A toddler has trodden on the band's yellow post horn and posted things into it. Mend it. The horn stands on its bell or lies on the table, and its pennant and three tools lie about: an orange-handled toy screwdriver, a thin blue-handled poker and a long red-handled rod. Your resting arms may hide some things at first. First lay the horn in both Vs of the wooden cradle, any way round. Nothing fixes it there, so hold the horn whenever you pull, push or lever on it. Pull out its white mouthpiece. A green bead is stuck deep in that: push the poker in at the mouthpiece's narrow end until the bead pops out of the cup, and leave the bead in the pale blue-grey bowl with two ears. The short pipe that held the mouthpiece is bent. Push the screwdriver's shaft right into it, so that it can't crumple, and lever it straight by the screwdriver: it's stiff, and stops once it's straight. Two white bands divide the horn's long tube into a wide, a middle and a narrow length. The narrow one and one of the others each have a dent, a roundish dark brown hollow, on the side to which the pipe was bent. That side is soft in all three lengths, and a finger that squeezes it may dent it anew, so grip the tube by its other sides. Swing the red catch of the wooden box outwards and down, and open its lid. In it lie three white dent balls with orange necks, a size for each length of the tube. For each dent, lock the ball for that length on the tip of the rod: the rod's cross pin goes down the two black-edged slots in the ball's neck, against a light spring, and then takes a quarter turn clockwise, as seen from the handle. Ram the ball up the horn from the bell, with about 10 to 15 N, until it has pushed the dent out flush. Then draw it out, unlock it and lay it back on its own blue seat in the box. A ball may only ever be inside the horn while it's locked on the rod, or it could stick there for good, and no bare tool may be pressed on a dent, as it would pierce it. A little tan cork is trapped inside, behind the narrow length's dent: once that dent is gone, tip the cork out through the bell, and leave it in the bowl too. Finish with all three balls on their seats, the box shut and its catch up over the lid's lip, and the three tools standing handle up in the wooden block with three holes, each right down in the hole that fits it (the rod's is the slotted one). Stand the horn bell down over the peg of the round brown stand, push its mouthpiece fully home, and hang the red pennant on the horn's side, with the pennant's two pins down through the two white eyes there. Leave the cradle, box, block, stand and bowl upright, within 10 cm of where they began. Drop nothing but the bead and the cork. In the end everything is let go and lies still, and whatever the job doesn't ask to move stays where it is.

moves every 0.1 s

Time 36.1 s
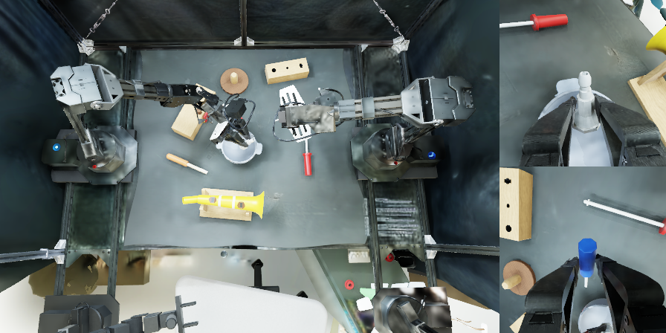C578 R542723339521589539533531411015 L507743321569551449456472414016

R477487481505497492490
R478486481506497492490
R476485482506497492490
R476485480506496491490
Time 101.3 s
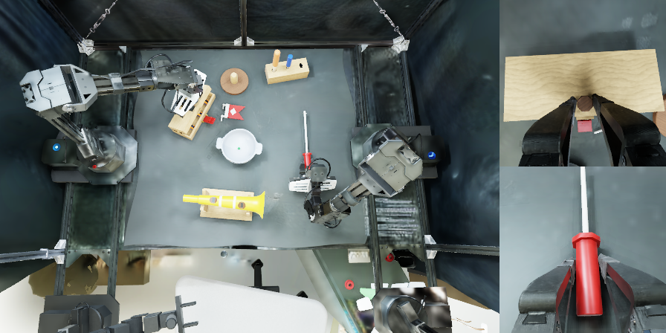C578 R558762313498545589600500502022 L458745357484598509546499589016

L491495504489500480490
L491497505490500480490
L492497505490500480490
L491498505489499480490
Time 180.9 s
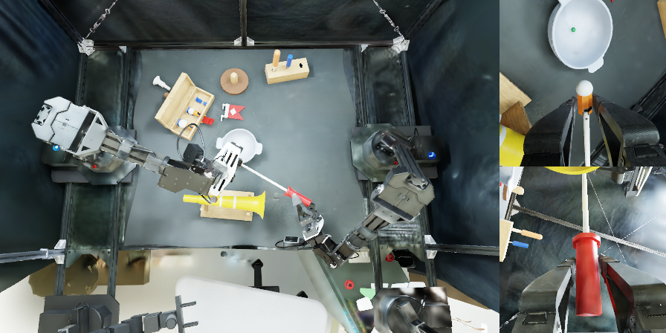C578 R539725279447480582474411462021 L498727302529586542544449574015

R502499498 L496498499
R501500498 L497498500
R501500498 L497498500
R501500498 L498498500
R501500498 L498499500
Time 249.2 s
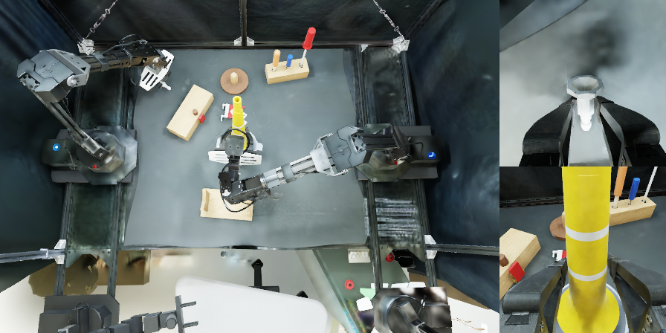C578 R499725330510532594599500490039 L428764386484598511554499584016

hold
hold
hold
hold
R498497515502501500490
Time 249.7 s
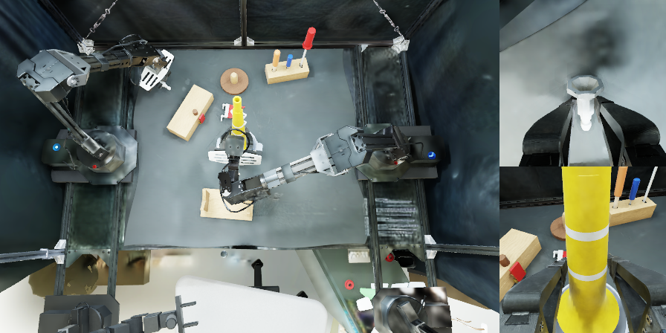C578 R499725330509531594599501490039 L428764386484598511554499584016

R496494530503502501490
R496495532503503501490
R497497540503505500490
R497498542503505500490
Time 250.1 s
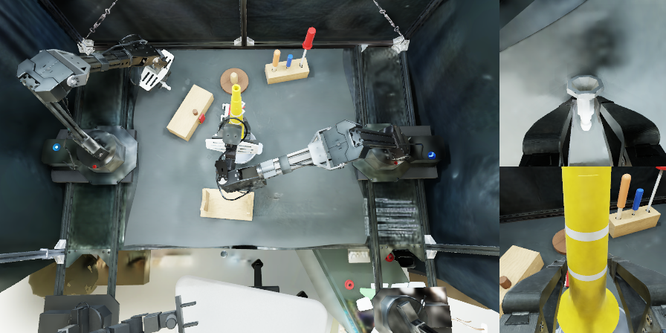C578 R498723338512529595599503487039 L428764386484598511554499584016

R497500545503505499490
R498500534502503499490
R498502534502504499490
R497504536503504499490
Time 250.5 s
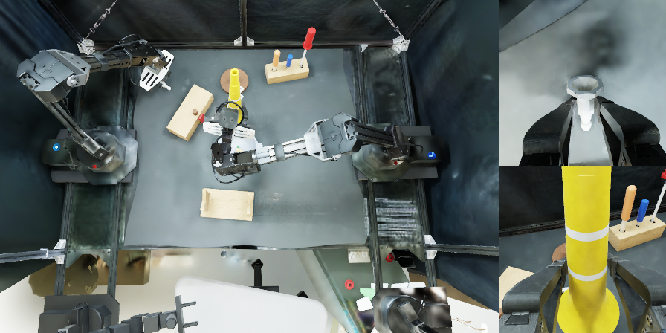C578 R496723351516525595598504482039 L428764386484598511554499584016

R497505543503504498490
R500504535502504498490
R501502536502504499490
R500501538503503500490
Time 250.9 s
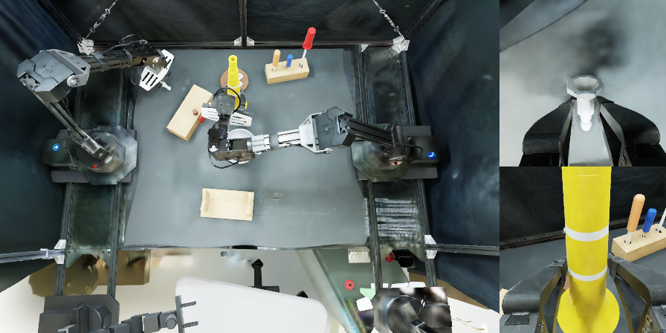C578 R496724363520522595598504478039 L428764386484598511554499584016

R499500543504503500490
R501500535503503500490
R501501535503503499490
R501501534502502499490
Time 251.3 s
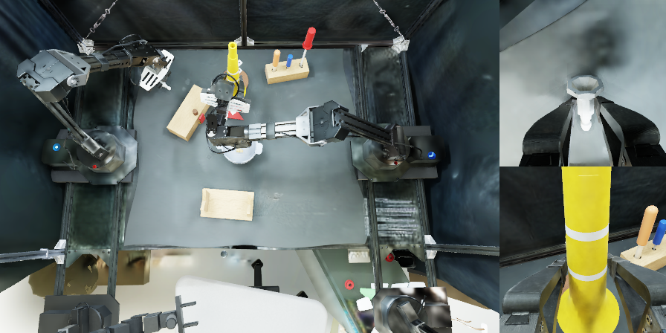C578 R495724374523518596597505476039 L428764386484598511554499584016

R501502534502502499490
R502502532502502499490
R502501525
R501502520
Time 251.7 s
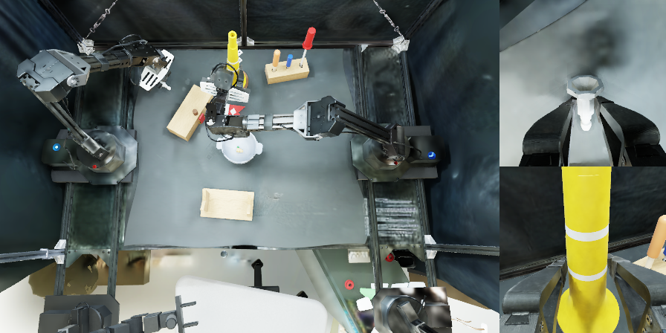C578 R495724383525516595596505474039 L428764386484598511554499584016

R500503516500501498490
R501503516
R501503515
R502502514
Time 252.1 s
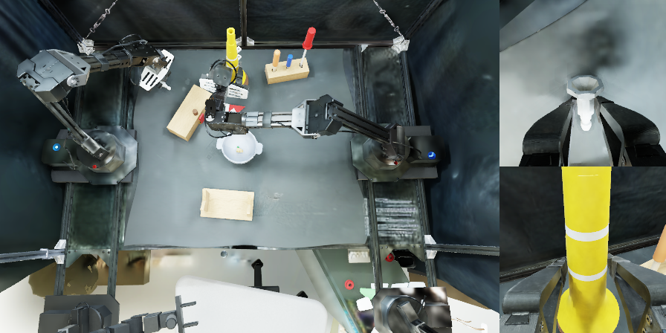C578 R495725387525515595596504474039 L428764386484598511554499584016

R502503514
R501503513501501499490
R501503512
R502501509
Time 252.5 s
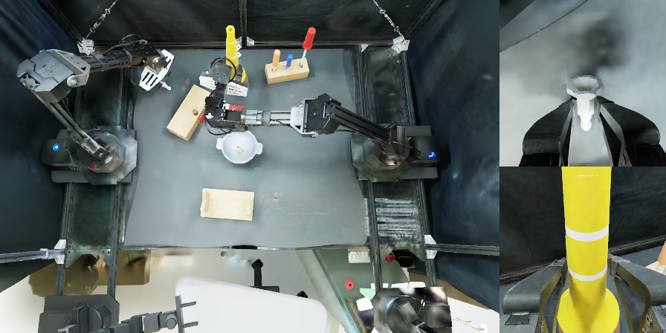C578 R495726389526514595596504473039 L428764386484598511554499584016

R502500507
R502499506
R501500505
R501500505
R502500505
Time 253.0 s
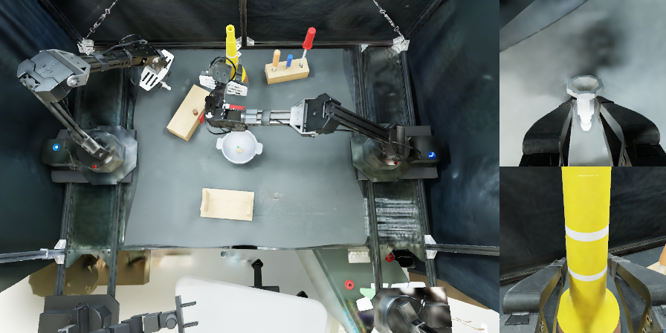C578 R495727390526514595596504473039 L428764386484598511554499584016

R502499505
R502500503
hold
hold
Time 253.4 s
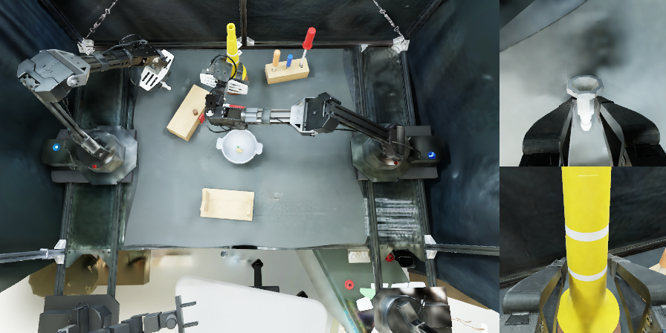C578 R495727391527514595596503473039 L428764386484598511554499584016

hold
R499511499499500499490
R500523500499501499490
R500533500
R500537500
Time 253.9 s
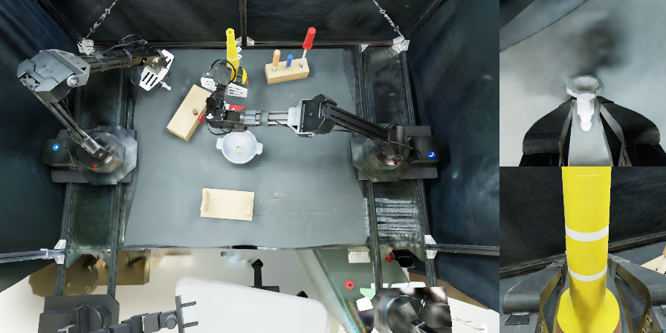C578 R495734391527514595596501472039 L428764386484598511554499584016

R500527499
R499518499
R500508500 L500494500
R500505500 L500488500
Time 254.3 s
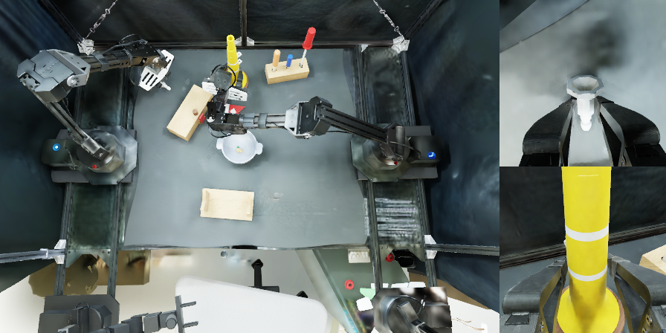C578 R495740391527514595596501472039 L427764385484598510554500584016

R500502500 L502474501
R499502499 L505462503502501500490
R500501499500501501522 L514456508507505503490
R501501500500501501522 L522457510511508505490
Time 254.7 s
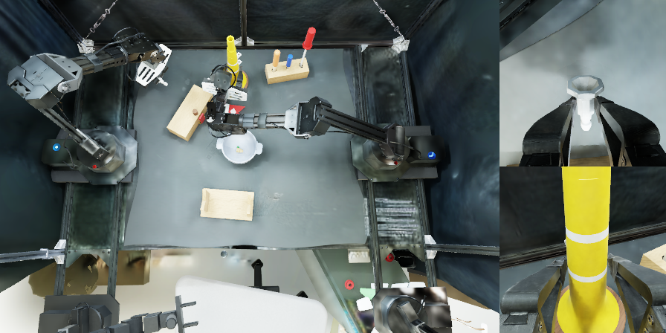C578 R495740391527514595596502472048 L428754386480597513555500584016

R501501500500501501519 L524465508510509505490
R500502499 L525466509511509505490
L525463511513509506490
L522467509512508505490
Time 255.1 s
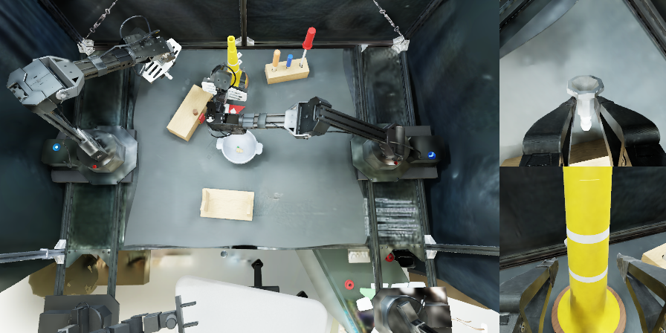C578 R495740391528515595596502472059 L435744387474593526563496578016

R497499489 L525465508513509505490
R494497478 L526462510515510506490
R493497477 L523467509513508504490
R496490468 L526467507513509505490
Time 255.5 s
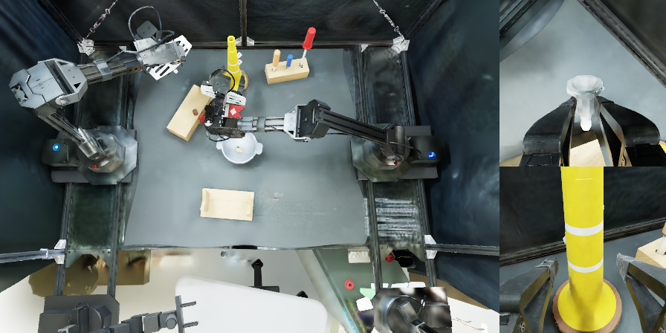C578 R494739386529515595595503470059 L441735389470586541571491570016

R502483463 L530463507515510507490
R517470463 L535461506517511510490
R529460466499500501500 L538461504518511510490
R535461473 L535465503516510509490
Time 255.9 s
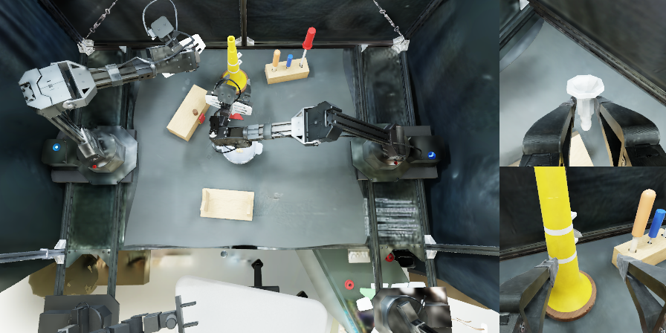C578 R501732375529515594595501470059 L451724391466573559579488560016

R536467479499501500500 L530468503514509508490
R534475483 L527472503513508506490
R534477483 L526471504513508506490
R534477482 L527470503513508506490
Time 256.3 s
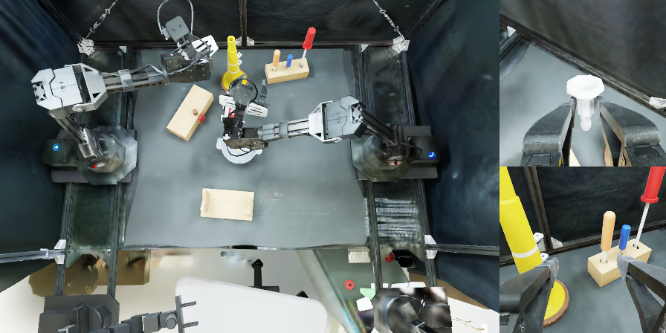C578 R513723370531515594595501469059 L459716392466561572585488551016

R533478482 L526469502513508506490
R534479483 L526468502513508506490
R536480484 L526466502513508506490
R535481485 L526467501512508505490
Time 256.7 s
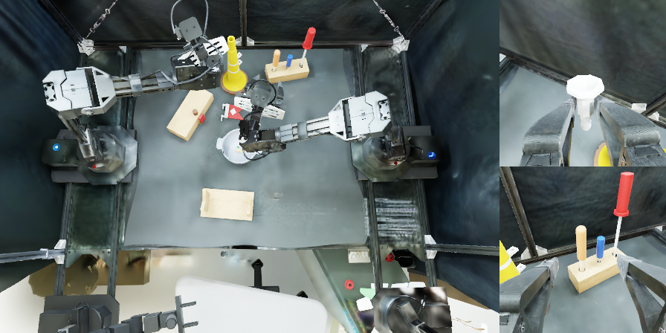C578 R524716366530516594595502469059 L467707392468547582590489542016

R536482485 L526466499513508505490
R537483485 L526466499513508506490
R537485486 L526466498513508506490
R537486485 L527467497513508505490
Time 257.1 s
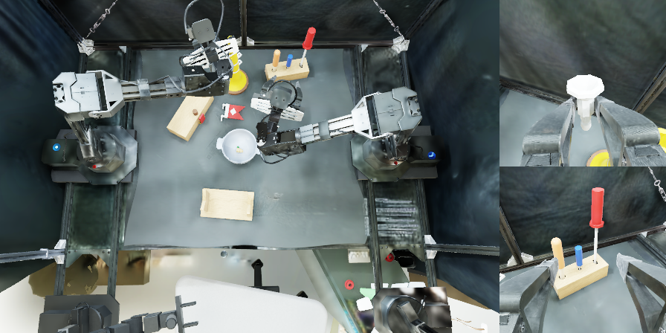C578 R537710362530516594595502469059 L475699392472533590594491533016

R538486485 L527468496514507505490
R536487486501498499500 L526470496513507506490
R530491488 L528474495513507506490
R523495491 L527478495512506505490
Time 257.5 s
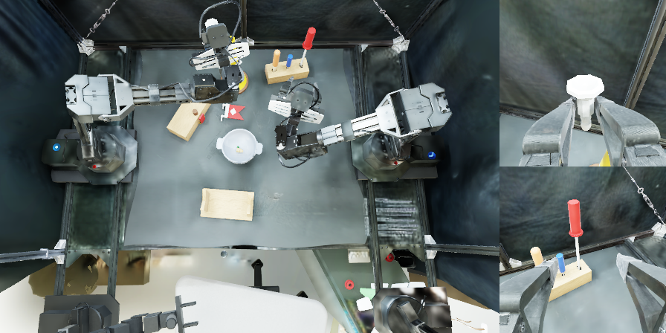C578 R548705358529516594595503470059 L483693392476518595597495525016

R519498493 L524482496511506504490
R515499494500498498500 L520483496509505503490
R509500495 L513485497506503502490
R504502496 L511488496505503501490
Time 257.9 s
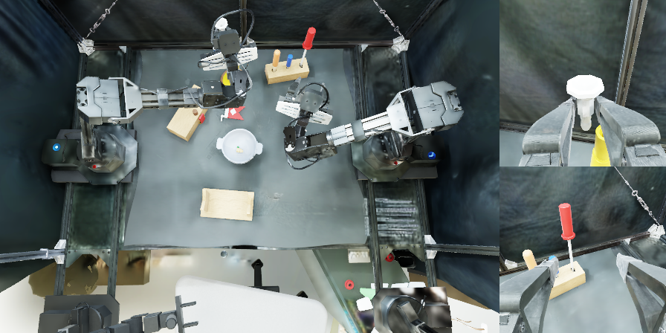C578 R552703357528516595596504471059 L488691391480509598598499521016

R503504498 L511488497505503501490
R502504498 L512489496505503501490
R502504498 L513490496504503501490
R502503498 L512489496504503501490
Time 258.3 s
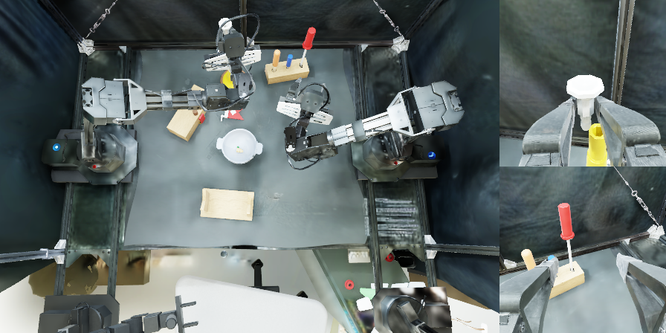C578 R552703357528516595596503471059 L491691391482504598598501518016

R501503498 L512489496504503501490
R500502498 L510490496504502500490
L507490496503502499490
L504491496
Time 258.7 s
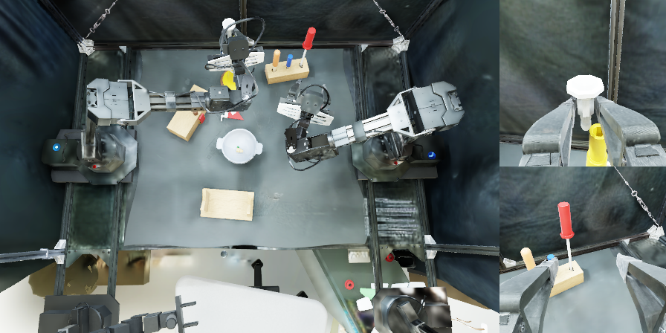C578 R552704356528516595596502472059 L493691391483502598598502517016

L503490496
L503490497
L503490497
L502491497
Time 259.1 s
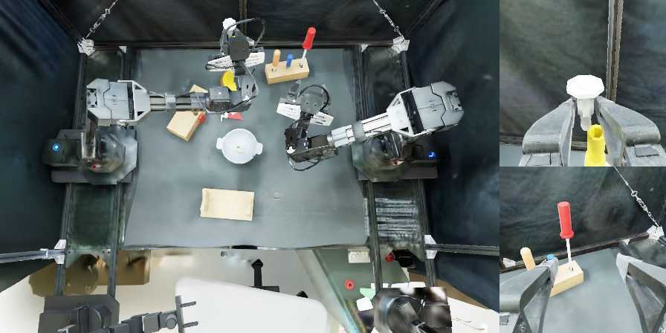C578 R552704356528515595596502472059 L494690390483501599599502516016

L501492498
L500493499
L499495500
L499496500
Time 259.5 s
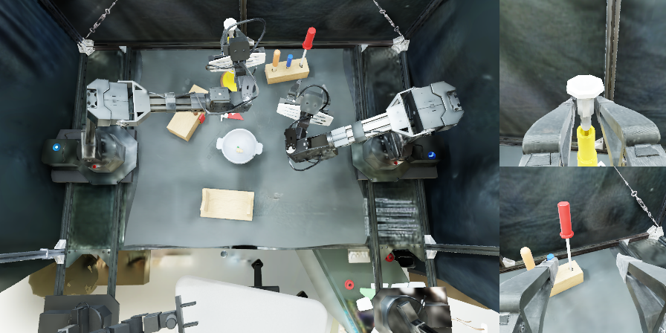C578 R552704356528515595596502472059 L494689390484500599599501516016

L499497500
L499497500
hold
hold
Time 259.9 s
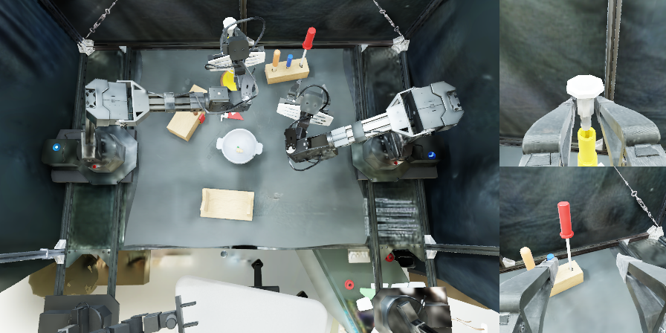C578 R552704356528515595596502472059 L494688390484500599599500516016

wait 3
L500505501
L500508502
L500511502
L500514502
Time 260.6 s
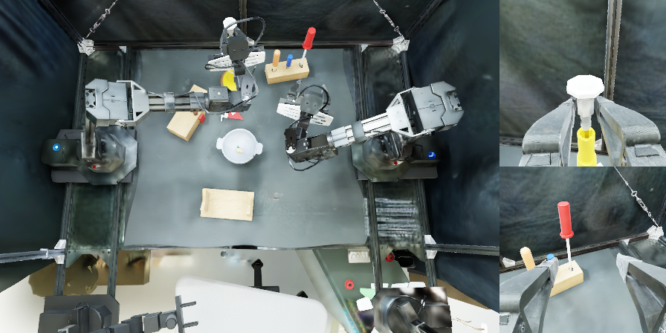C578 R552704356528515595596502472059 L494688390484501599599499516016

L500515502
L500517502
L500519501
L500518501499500503490
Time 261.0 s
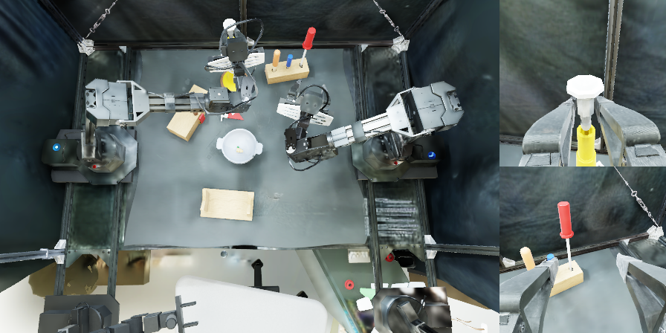C578 R552704356528515595596502472059 L494690390484501599599498516016

L500516502499499503490
L501514501
L501513501
L500512502
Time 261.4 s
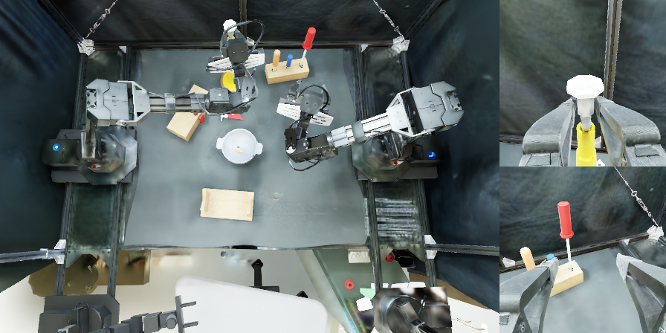C578 R552704356528515595596502472059 L494691390485501599599499515016

L500511502
L500509501
L499506501
L499504501
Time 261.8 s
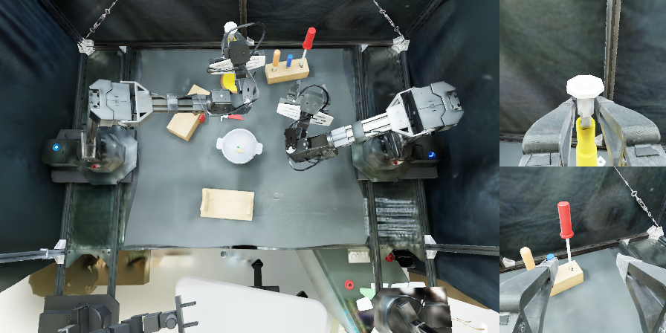C578 R552704356528515595596502472059 L495693390484501599599501516016

L499502501
hold
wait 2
L500505500
L500509500499500501490
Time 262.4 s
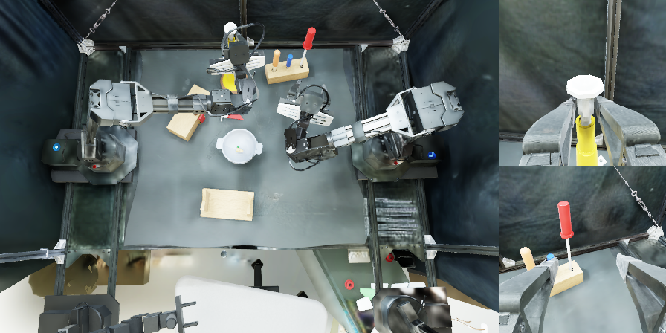C578 R552704356528515595596502472059 L494694390484501599599501516016

L500512500498500501490
L500514500497500501490
L500512500
L500510500
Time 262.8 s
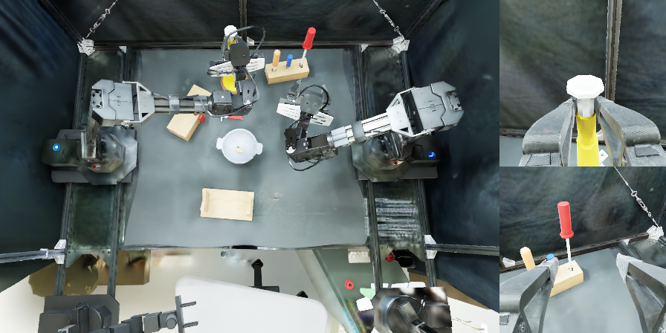C578 R552704356528515595596502472059 L494697390484502599599502516016

L500510500
L500512500498500501490
L500514500497500502490
L500516500496499502490
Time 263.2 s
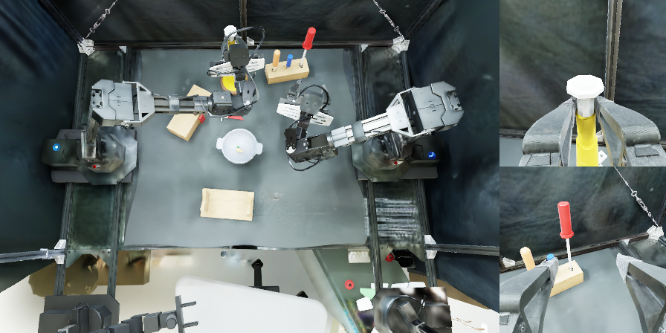C578 R552704356528515595596502472059 L494697390484502599599501516016

L500519500496499502490
L500520500496499502490
L500519500496500502490
L500518500495500502490
L500518500495500503490
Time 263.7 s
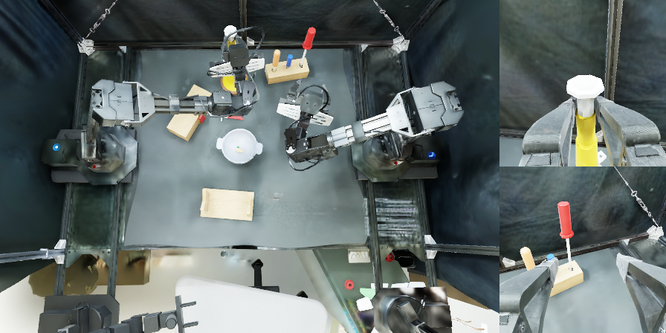C578 R552704356528515595596502472059 L494697390484501599599500516016

L500519500495500503490
L500519500495500502490
L500519500495500502490
L500519500495500503490
L500519500495500503490
L500519500495500503490
L500518500496499502490
L500518500496499502490
L500509500498500502490
L500500500500500500490
hold
L500502500
L500503500
L500503500
L500503500499500500524
L500503500499500501524
L500502500499500501519
hold
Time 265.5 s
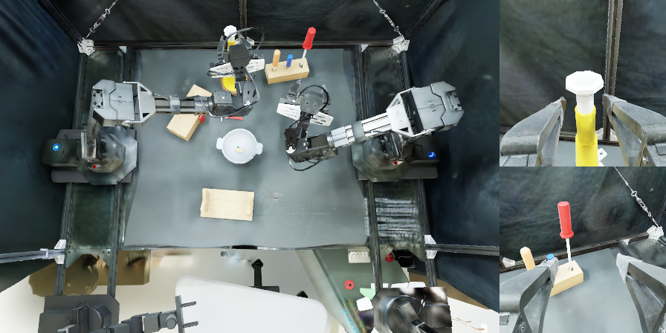C578 R552704356528515595596502472059 L494698390484502599599500516038

hold
hold
hold
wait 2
L503499486
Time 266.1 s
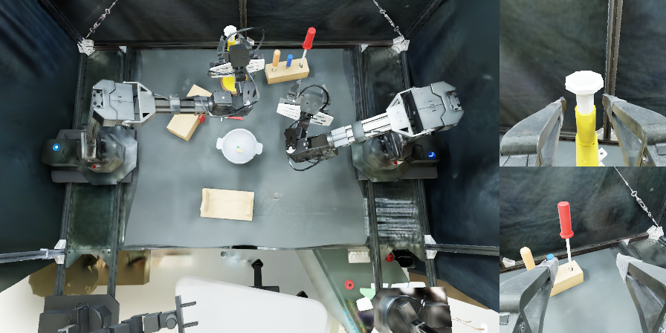C578 R552704356528515595596502472059 L494698390483502599599501517038

L506498471
L507503464497505502523
L509509463494510505523
L504515474491513508513
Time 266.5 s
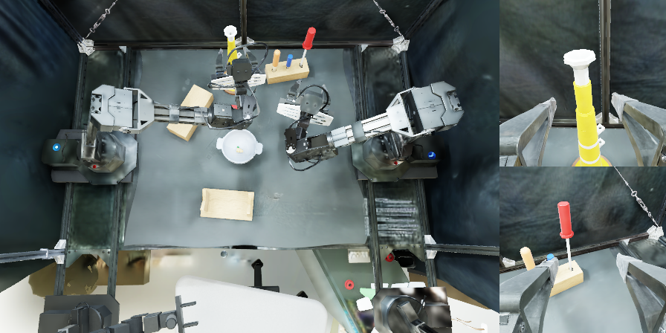C578 R552704356528515595596502472059 L496702380489506599599507510060

L499514485489514509500
L496515491487515510500
L496516491487516510500
L497516489487516509500
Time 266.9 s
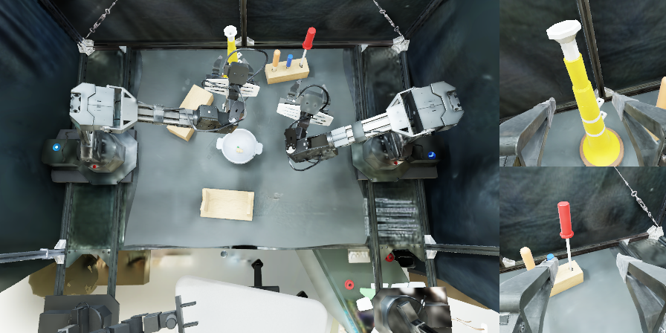C578 R552704356528515595596502472059 L495709377505521598597521490060

L497518490487516509500
L498518490487516510500
L497518490487516510500
L496519491487515510500
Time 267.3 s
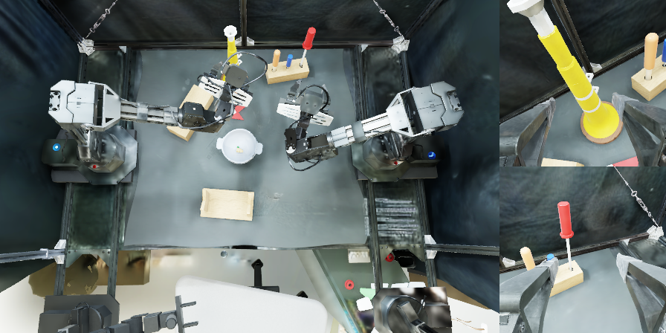C578 R552704356528515595596502472059 L495716373520537591589531467060

L496520492487515510500
L496520492487515510500
L497520492487515510500
L497520491487515509500
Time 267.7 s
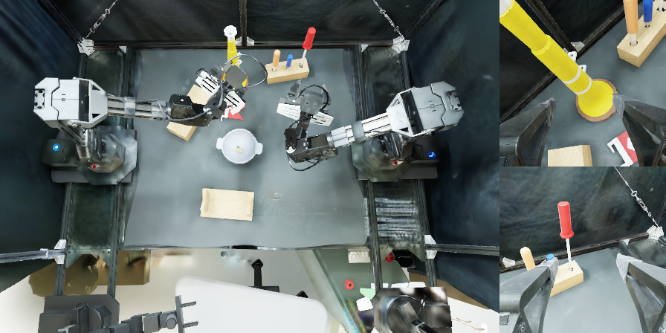C578 R552704356528515595596502472059 L494722371529552581577537449060

L496520491487514509500
L497520490487514509500
L497519491486514509500
L497520490486514509500
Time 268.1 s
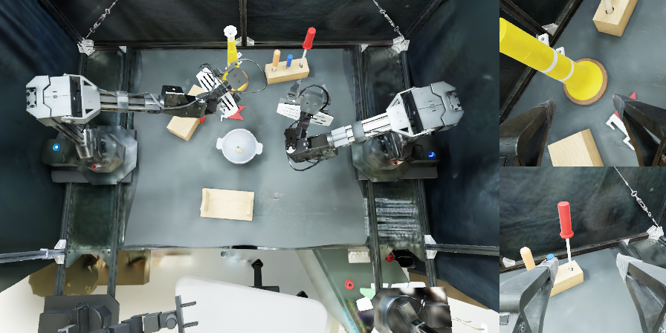C578 R552704356528515595596502472059 L492730368534569564557538428060

L497520490486514509500
L497520490486513509500
L497520490486513509500
L498520490485513509500
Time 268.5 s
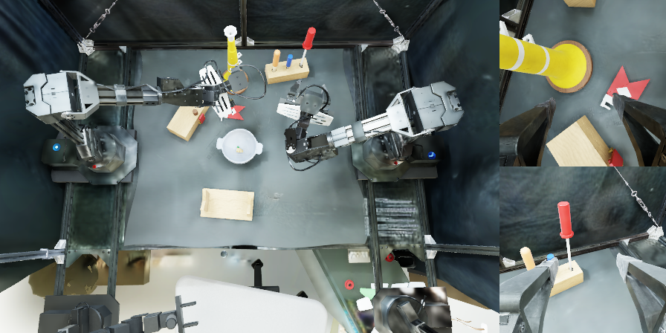C578 R552704356528515595596502472059 L490738366533582546536534413060

L500520490485513508500
L501521491485512508500
L502521491486512509500
L502520490486512509500
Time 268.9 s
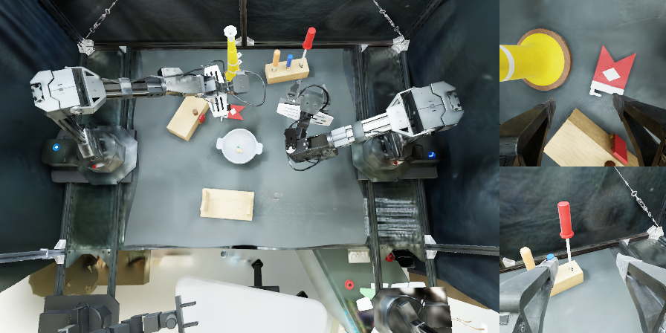C578 R552704356528515595596502472059 L488745363528592526514523404060

L502520490486512509500
L501520490485512510500
L501520491486512510500
L503513493490507506500
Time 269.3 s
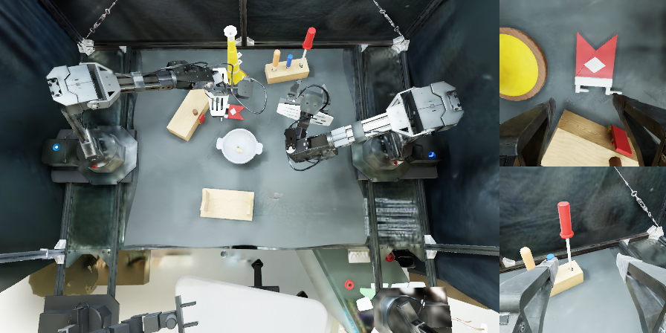C578 R552704356528515595596502472059 L487752361517598508495509401060

L503511494492505504500
L504511494492506504500
L504510495493505504500
L505509496495502502500
